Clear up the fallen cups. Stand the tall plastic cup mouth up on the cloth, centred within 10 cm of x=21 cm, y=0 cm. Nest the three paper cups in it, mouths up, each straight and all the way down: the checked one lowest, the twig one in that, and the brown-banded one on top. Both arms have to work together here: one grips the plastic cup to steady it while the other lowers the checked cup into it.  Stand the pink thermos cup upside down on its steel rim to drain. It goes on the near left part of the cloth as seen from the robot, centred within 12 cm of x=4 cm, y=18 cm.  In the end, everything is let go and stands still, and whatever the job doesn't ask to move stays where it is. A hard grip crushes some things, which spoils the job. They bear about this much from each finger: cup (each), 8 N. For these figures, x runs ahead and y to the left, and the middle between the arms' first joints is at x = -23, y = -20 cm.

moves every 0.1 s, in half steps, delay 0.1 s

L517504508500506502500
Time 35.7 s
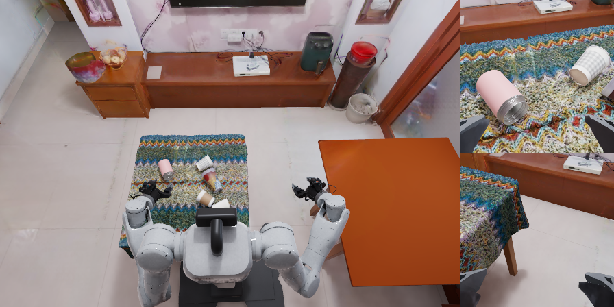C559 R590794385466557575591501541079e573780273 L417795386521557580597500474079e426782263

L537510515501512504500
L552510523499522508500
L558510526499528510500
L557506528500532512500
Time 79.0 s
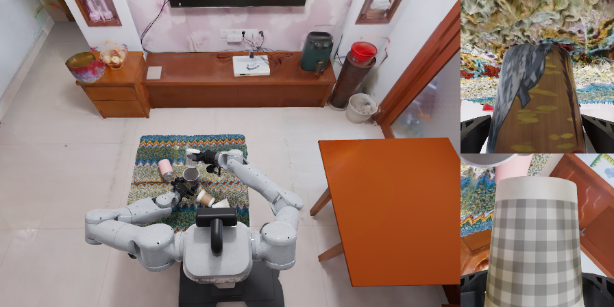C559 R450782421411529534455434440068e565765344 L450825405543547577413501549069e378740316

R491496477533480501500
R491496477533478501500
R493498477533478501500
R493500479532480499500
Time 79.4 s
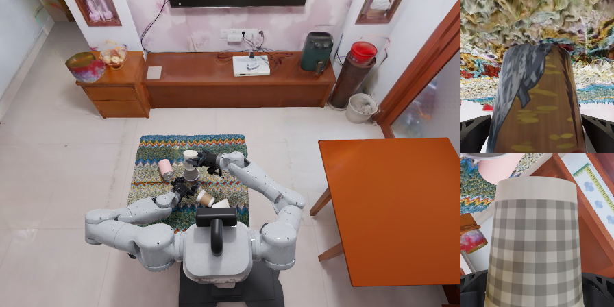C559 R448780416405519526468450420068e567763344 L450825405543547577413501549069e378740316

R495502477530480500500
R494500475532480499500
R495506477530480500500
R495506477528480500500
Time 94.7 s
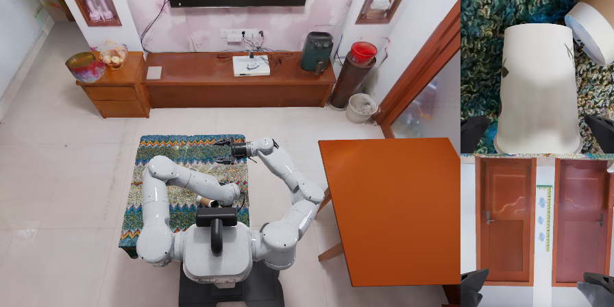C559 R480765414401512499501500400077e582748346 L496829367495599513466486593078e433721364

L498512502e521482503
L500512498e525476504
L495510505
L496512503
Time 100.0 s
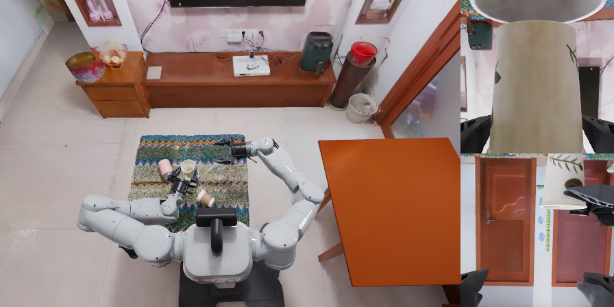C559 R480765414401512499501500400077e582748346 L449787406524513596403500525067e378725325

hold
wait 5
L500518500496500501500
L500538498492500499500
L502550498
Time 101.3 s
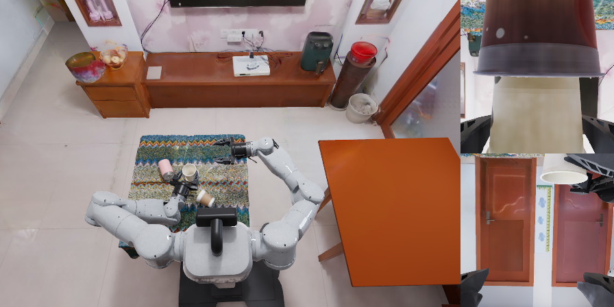C559 R480765414401512499501500400077e582748346 L450800406524516596403502524067e382731330

L500534498
L502520498
L500512500
L500506500500500500512
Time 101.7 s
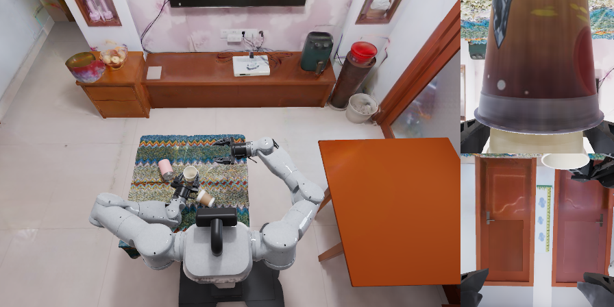C559 R480765414401512499501500400077e582748346 L450805406524516596403501524069e383735330

L500502500500500500512e497506492
L500500500500500500507e497506492
hold
hold
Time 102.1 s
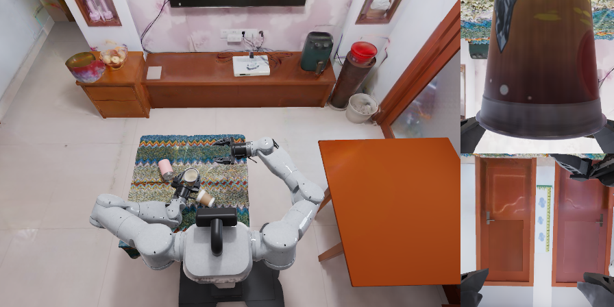C559 R480765414401512499501500400077e582748346 L450805406524516596403502524077e383736330

hold
L494482485
L492464471
L496462460491494495500
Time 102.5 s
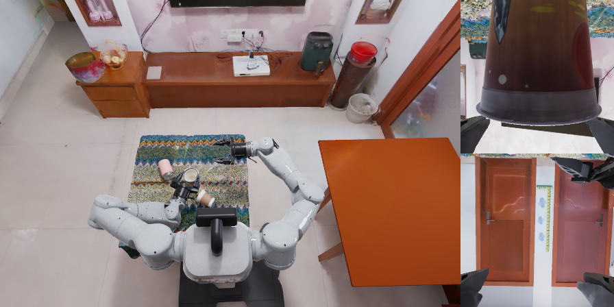C559 R480765414401512499501500400077e582748346 L449802403524516596403501525077e381734327

L500466456480488491500
L508478458474486488500e480484462
L513488464472484486500e488494475
L516494469471482484500
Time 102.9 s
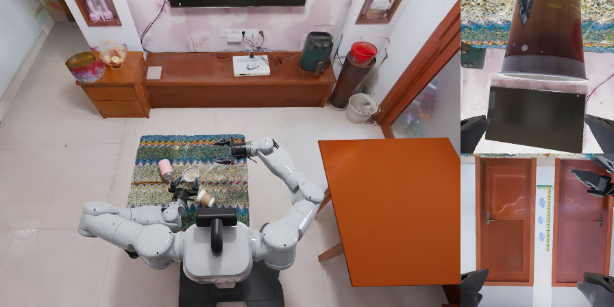C559 R480765414401512499501500400077e582748346 L449799395516532594401511513077e377730321

L518498471471482484500
L517500477472482486500
L519500481472482486500
L520498483473482484500
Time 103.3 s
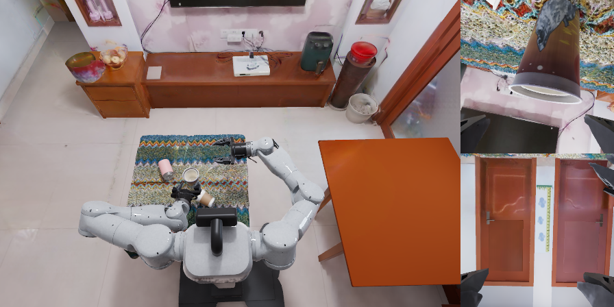C559 R480765414401512499501500400077e582748346 L450801389506552585403522493077e378730322

L520498485475482483500
L516500486475482483500
L516500487475482483500
L517500489475480483500
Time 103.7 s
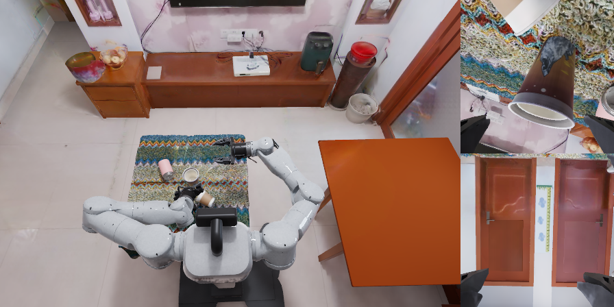C559 R480765414401512499501500400077e582748346 L452803385501568573408529474077e379729325

L517500489477480483500
L515502490477480481500e505506507
L513504490475480481500
L513506490475480481500
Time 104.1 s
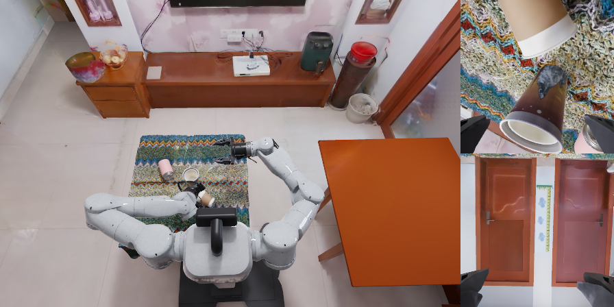C559 R480765414401512499501500400077e582748346 L455805381500582558418533454077e380730328

L513508492477480481500
L513510492477478481500
L513512490475478481500
L515516490475480481500
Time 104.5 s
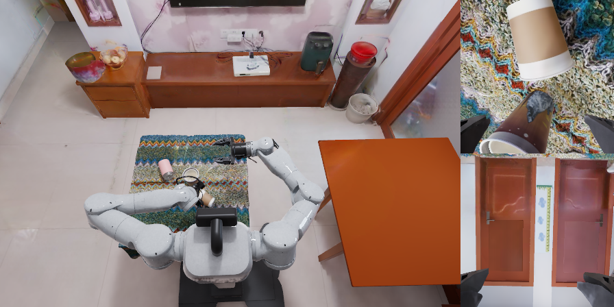C559 R480765414401512499501500400077e582748346 L457808378504591541431532435077e381730328

L513520492477482483500
L510512497488488490500
L506512501493492493500
L508516499491494493500
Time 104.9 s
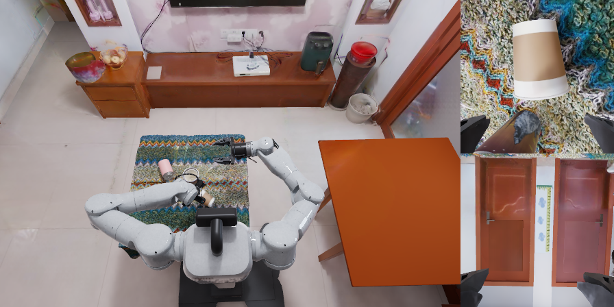C559 R480765414401512499501500400077e582748346 L459811376509595531441530425077e381732328

L506514499491494493500
L506510499493496495500
L504510501495496495500
L506510499495496495500
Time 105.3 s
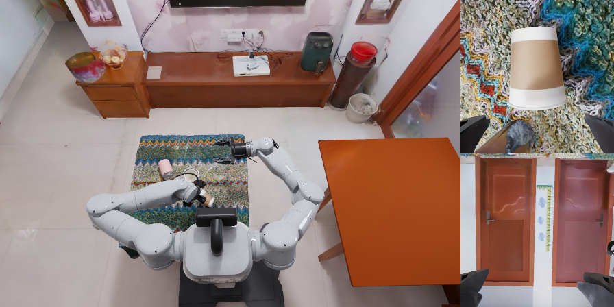C559 R480765414401512499501500400077e582748346 L460814376512596526445528421077e382733328

L504512499493496495500
L504510499495496497500
L502504502
hold
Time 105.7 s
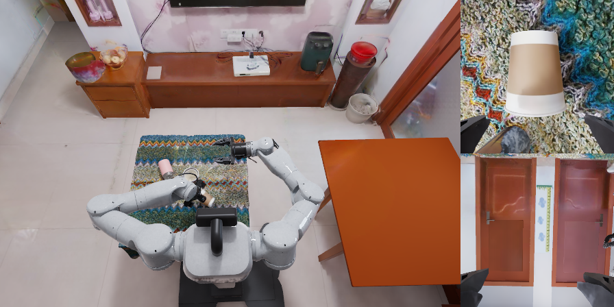C559 R480765414401512499501500400077e582748346 L460815376513596524447527420077e382735329

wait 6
L509526505
L513548508500498500500
L506544501
L502536502
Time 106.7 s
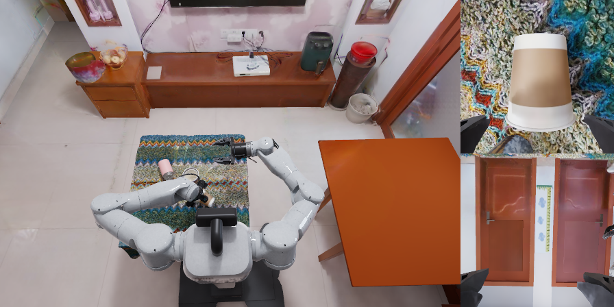C559 R480765414401512499501500400077e582748346 L462821378513596524448528419077e384737331

L503534506
L503534504
L502530502
L502524500
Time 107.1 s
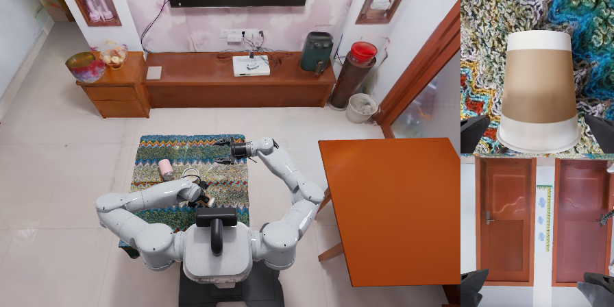C559 R480765414401512499501500400077e582748346 L463827379513596525448528419077e386740332

L500520500
L500516500
L500514500
L502512500
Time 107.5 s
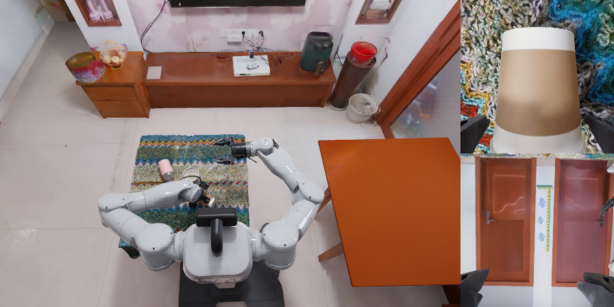C559 R480765414401512499501500400077e582748346 L463830380513596525448528419077e387741333

L502512500
L502512500
L500510498
L499506496498500500488
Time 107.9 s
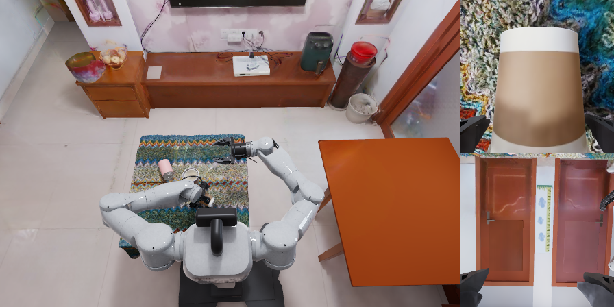C559 R480765414401512499501500400077e582748346 L464832380513596524448528419077e388742333

L499502496498500500488
L500502498500500500493
hold
hold
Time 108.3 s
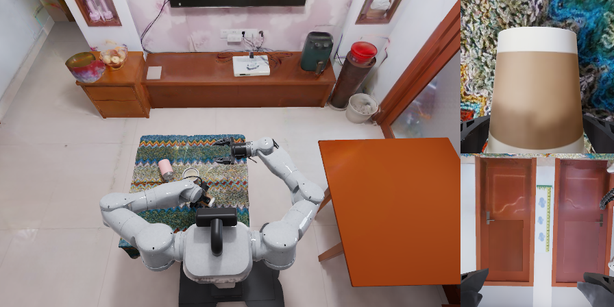C559 R480765414401512499501500400077e582748346 L464832380513596524449527419068e387742333

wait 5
L497478496
L497454494
L496424503502502500500
L497406510506502501500
L497394521515506504500
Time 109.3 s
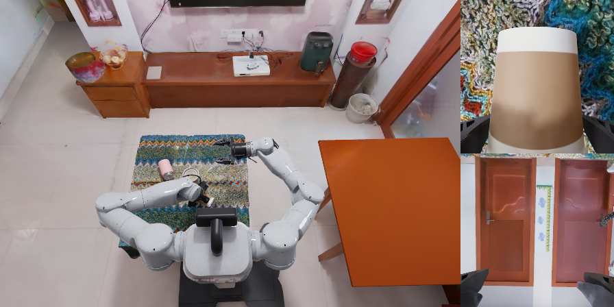C559 R480765414401512499501500400077e582748346 L463820379512596524447527419068e385737332

L495388523521510507500
L492392529526512510500
L493400533528514512500e492472497
L492414531530514514500e493478497
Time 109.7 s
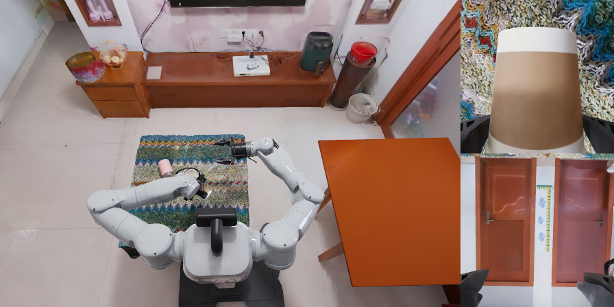C559 R480765414401512499501500400077e582748346 L461800384507592538438534429068e383730331

L492426529530514514500
L492440525531514516500
L489450524531514518500
L491458520529514518500
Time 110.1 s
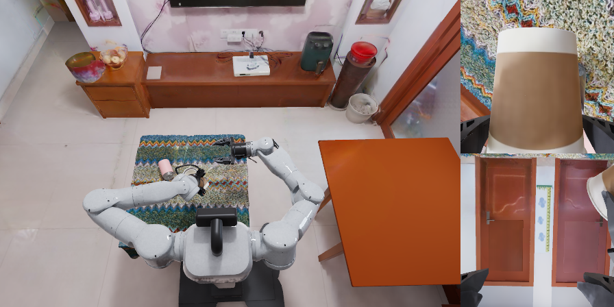C559 R480765414401512499501500400077e582748346 L459787390502581558428541445068e382726331

L488464518529514518500
L488470516527512520500
L488476516525512521500e503482506
L492480517527512520500e503482508
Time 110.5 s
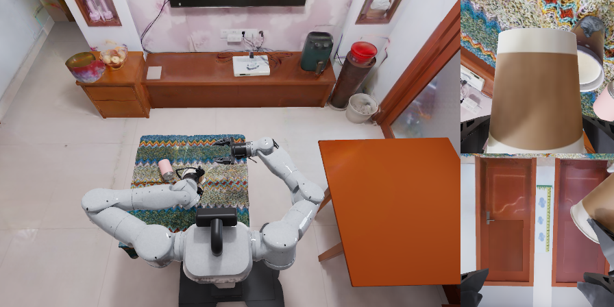C559 R480765414401512499501500400077e582748346 L456780394497567574417540461068e382724331

L490482518528512522500
L490488514526512523500
L490490516524512523500
L490498514524510525500
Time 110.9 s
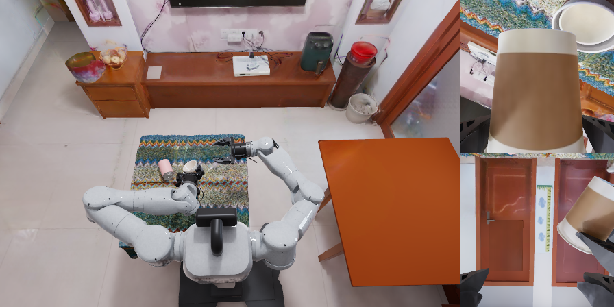C559 R480765414401512499501500400077e582748346 L454775398495549587409533476068e382723332

L486500516524510525500
L484514516520510525500
L483514519522510525500
L482526517522510527500
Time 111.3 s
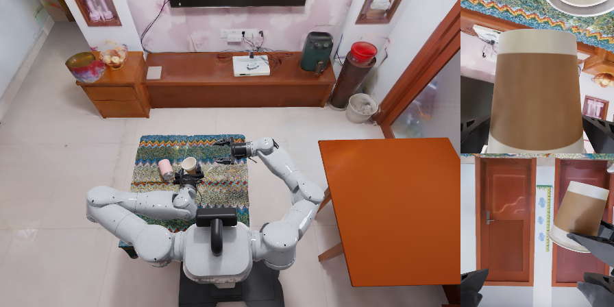C559 R480765414401512499501500400077e582748346 L452775403495530595403520489068e383725333

L482536517522510527500
L486542512515506520500e503538493
L489540506506502513500e500540488
L491530505505502507500
